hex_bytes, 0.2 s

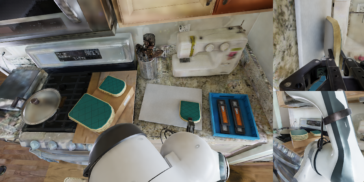R 174 785 289, 23 28 93, 7 -96 27, 15. Camera 847, -13 83 54, 99 15 0

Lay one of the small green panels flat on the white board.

8008137F97FD8027F5AC5
